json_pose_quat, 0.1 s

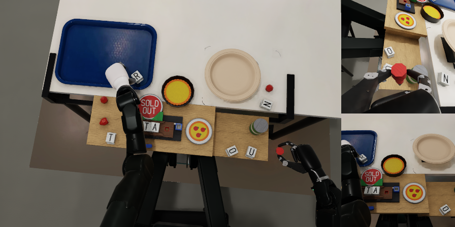R 371 -328 119, 18 71 -68, 96 2 27, 25, tips 0 102 182, 1 142 180, -8 100 123, -30 101 120, -51 110 120. L 633 262 67, 39 -32 -86, 72 69 7, 56, tips 13 99 186, 12 167 185, 14 106 127, 37 110 123, 59 116 121. Camera 226 54 1233, 22 2 -98, 9 -100 0
{"right": {"position": [0.371, -0.328, 0.119], "rotation": [0.183, -0.606, -0.689, -0.354], "gripper": 0.025, "thumb": [0.000, 0.102, 0.182], "index": [0.001, 0.142, 0.180], "middle": [-0.008, 0.100, 0.123], "ring": [-0.030, 0.101, 0.120], "little": [-0.051, 0.110, 0.120]}, "left": {"position": [0.633, 0.262, 0.067], "rotation": [0.251, 0.388, 0.884, -0.070], "gripper": 0.056, "thumb": [0.013, 0.099, 0.186], "index": [0.012, 0.167, 0.185], "middle": [0.014, 0.106, 0.127], "ring": [0.037, 0.110, 0.123], "little": [0.059, 0.116, 0.121]}}

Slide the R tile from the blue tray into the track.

{"right": {"rotation": [0.184, -0.606, -0.689, -0.353], "gripper": 0.009, "thumb": [0.000, 0.101, 0.182], "index": [0.001, 0.141, 0.180]}, "left": {"position": [0.633, 0.260, 0.067], "rotation": [0.249, 0.391, 0.883, -0.071], "gripper": 0.062, "index": [0.012, 0.166, 0.185]}}
